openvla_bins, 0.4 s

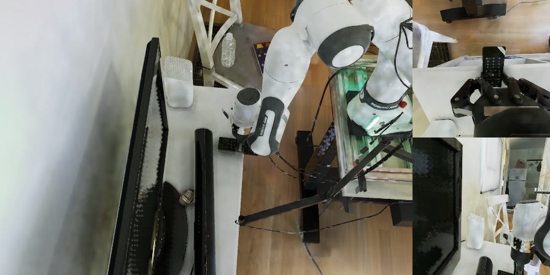R 128 31 1418, -1 46 89, -13 88 -46, 54. Camera 1296, 1 -46 -89

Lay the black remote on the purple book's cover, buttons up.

137 115 103 128 128 128 41
